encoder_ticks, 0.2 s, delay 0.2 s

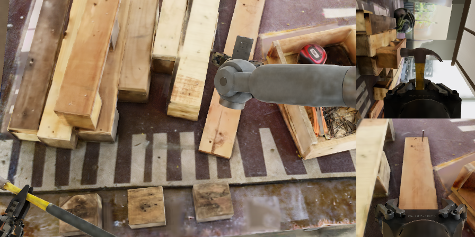R joints 19 69 -98 77 143 15 51, 671 -190 23, 63 -23 -74, -35 -93 -1, 95. L joints 154 -54 -66 -125 -125 21 41, 283 310 260, 91 -42 0, 0 1 100, 18. Camera 98 44 979, 39 -4 -92, -10 -99 0
2261,2837,935,2923,3675,2222,2628,95,3805,1433,1295,623,630,2282,2511,18

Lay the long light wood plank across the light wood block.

2239,2848,936,2899,3671,2225,2620,54,3805,1433,1295,623,630,2282,2511,0
